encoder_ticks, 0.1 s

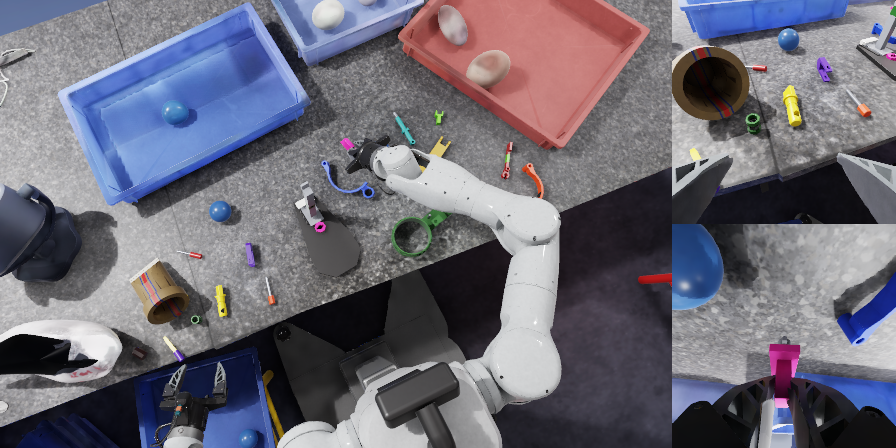R joints -14 -48 -6 -76 -83 -25 18, 647 -182 100, 68 19 -71, -28 96 -1, 11. L joints 134 -73 -149 -120 -13 29 -68, 249 410 126, 75 -31 -59, -36 -93 2, 79. Camera 191 77 1257, 22 -10 -97, -41 -91 0
1886,1506,1982,1185,1106,1759,2251,11,3569,1214,351,678,1904,2373,1270,79

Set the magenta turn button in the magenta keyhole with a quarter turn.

1921,1591,1959,1105,1036,1739,2136,0,3569,1214,351,678,1904,2373,1270,79
